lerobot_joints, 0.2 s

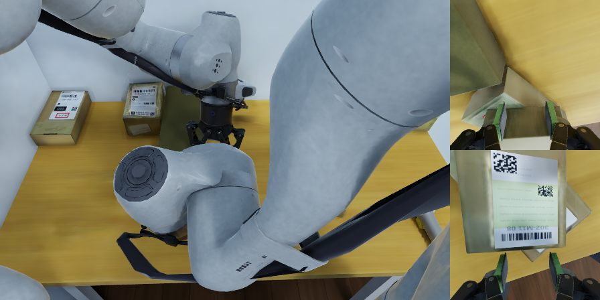R joints 45 -1 19 -154 -31 150 109, 201 47 90, 25 -10 -96, -28 -96 3, 58. L joints -16 21 -19 -121 0 124 -19, 400 -2 89, -29 5 -95, -26 -96 3, 55. Camera -104 -6 716, 65 -3 -76, -3 -100 1
{"right_j1.pos": 45.5, "right_j2.pos": -1.3, "right_j3.pos": 19.2, "right_j4.pos": -154.4, "right_j5.pos": -31.0, "right_j6.pos": 150.4, "right_j7.pos": 109.5, "right_grip.pos": 66, "left_j1.pos": -16.0, "left_j2.pos": 21.1, "left_j3.pos": -19.4, "left_j4.pos": -120.6, "left_j5.pos": -0.3, "left_j6.pos": 124.3, "left_j7.pos": -18.5, "left_grip.pos": 63}

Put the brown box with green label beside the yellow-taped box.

{"right_j1.pos": 44.4, "right_j2.pos": -0.1, "right_j3.pos": 18.2, "right_j4.pos": -153.5, "right_j5.pos": -32.9, "right_j6.pos": 152.0, "right_j7.pos": 109.1, "right_grip.pos": 66, "left_j1.pos": -16.3, "left_j2.pos": 18.7, "left_j3.pos": -19.4, "left_j4.pos": -124.1, "left_j5.pos": 0.9, "left_j6.pos": 126.7, "left_j7.pos": -19.1, "left_grip.pos": 63}
